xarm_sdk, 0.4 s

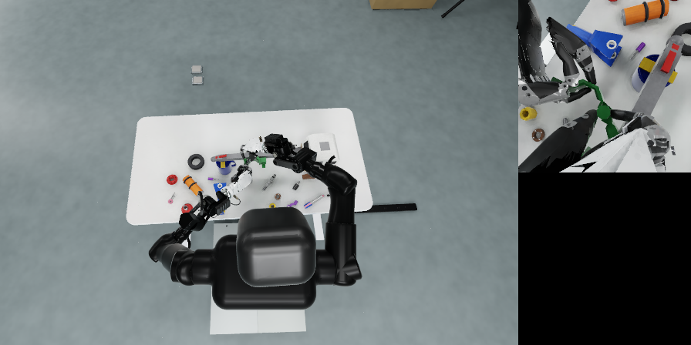R 439 73 178, -34 37 -86, 82 57 -9, 13, tips -17 124 197, -18 158 214, -29 117 165, -49 121 160, -70 124 156. L 399 90 142, 71 8 -70, 13 -99 1, 6, tips 20 115 205, 22 154 208, 30 114 157, 51 119 153, 72 125 149. Camera 2 26 1207, 35 -1 -94, 0 -100 1
right.set_servo_cartesian([439.1, 73.1, 178.1, -174.3, -29.7, 121.8])
right.set_gripper_position(116)
right.move_thumb(-17.2, 123.8, 197.0)
right.move_index(-17.9, 157.8, 213.8)
right.move_middle(-28.7, 117.2, 164.8)
right.move_ring(-49.4, 121.1, 159.9)
right.move_little(-69.8, 124.1, 155.5)
left.set_servo_cartesian([399.2, 89.9, 141.9, 179.0, -45.8, 8.1])
left.set_gripper_position(51)
left.move_thumb(20.2, 115.4, 204.9)
left.move_index(21.8, 153.9, 208.1)
left.move_middle(30.1, 114.3, 157.5)
left.move_ring(51.0, 119.3, 153.0)
left.move_little(71.7, 124.6, 148.8)

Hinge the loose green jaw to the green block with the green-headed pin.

right.set_servo_cartesian([438.9, 72.1, 173.3, -174.1, -29.6, 121.7])
right.set_gripper_position(0)
right.move_thumb(-17.1, 123.2, 197.3)
right.move_index(-17.9, 158.0, 213.9)
left.set_servo_cartesian([399.2, 89.9, 141.8, 179.0, -45.9, 8.1])
left.set_gripper_position(0)
left.move_thumb(20.2, 115.1, 205.0)
left.move_middle(30.1, 114.3, 157.4)
